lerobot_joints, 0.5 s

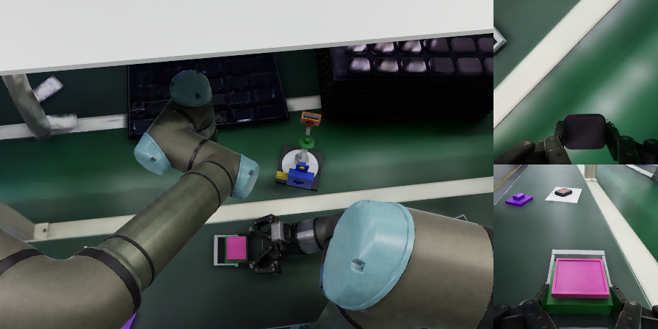R joints 69 -76 155 -148 -39 64, 320 -17 17, 8 81 -59, 100 -9 1, 67. L joints 56 -72 106 -125 -90 11, 535 57 93, 0 0 -100, 70 71 0, 48. Camera 72 2 1024, 43 -5 -90, -11 -99 0
{"right_j1.pos": 68.7, "right_j2.pos": -75.7, "right_j3.pos": 154.6, "right_j4.pos": -148.4, "right_j5.pos": -39.4, "right_j6.pos": 64.4, "right_grip.pos": 76, "left_j1.pos": 55.5, "left_j2.pos": -71.6, "left_j3.pos": 106.1, "left_j4.pos": -125.0, "left_j5.pos": -90.4, "left_j6.pos": 11.1, "left_grip.pos": 54}

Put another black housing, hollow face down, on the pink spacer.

{"right_j1.pos": 68.7, "right_j2.pos": -75.7, "right_j3.pos": 154.6, "right_j4.pos": -148.4, "right_j5.pos": -39.4, "right_j6.pos": 64.4, "right_grip.pos": 66, "left_j1.pos": 34.4, "left_j2.pos": -87.6, "left_j3.pos": 129.7, "left_j4.pos": -132.5, "left_j5.pos": -90.4, "left_j6.pos": 35.5, "left_grip.pos": 42}
